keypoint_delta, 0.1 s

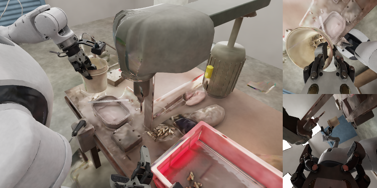R -30 476 284, -19 8 98, -56 81 -17, 121. L -217 461 667, 41 91 -7, -13 -1 -99, 10. Camera 687, 0 64 77, 100 0 0

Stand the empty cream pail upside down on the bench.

R473514504516505498484480502 L517490481505495495500498474
